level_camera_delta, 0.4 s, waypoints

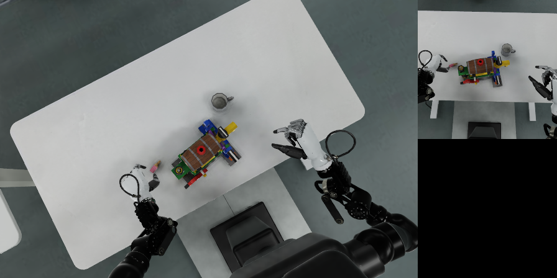R 190 1091 120, -97 -22 -10, 6 -60 80, 35, tips -67 131 180, -66 179 195, -65 125 143, -84 131 131, -103 137 120. L -205 1349 33, 37 77 53, -82 0 58, 34, tips 38 111 195, 41 178 210, 45 124 155, 66 127 146, 87 134 139. Camera 1395, 0 99 11, 100 0 0

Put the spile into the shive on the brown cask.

R500500500500500500506i500500500 L506533506500503500499t500500500
